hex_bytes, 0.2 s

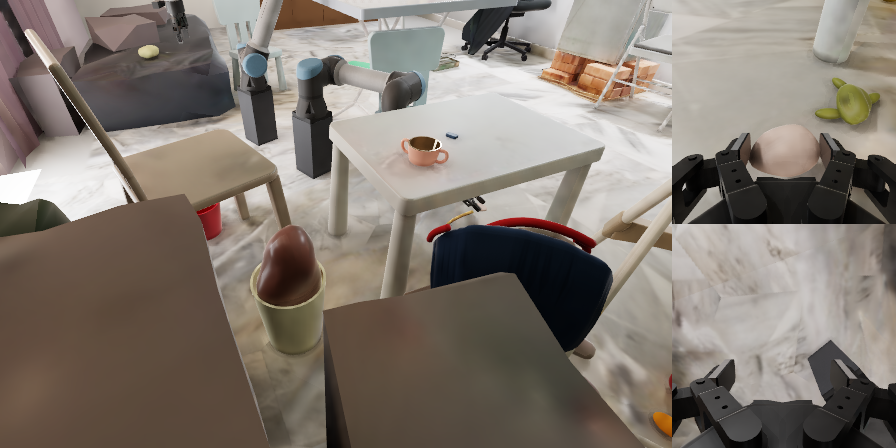R -700 400 1824, 2 100 1, -2 -1 100, 85. L 618 946 1275, 68 55 -48, -53 -7 -84, 61. Camera 1009, -1 64 77, 100 1 0

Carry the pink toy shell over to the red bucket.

8008008008008008000047D98B779E7E87BA871C0A
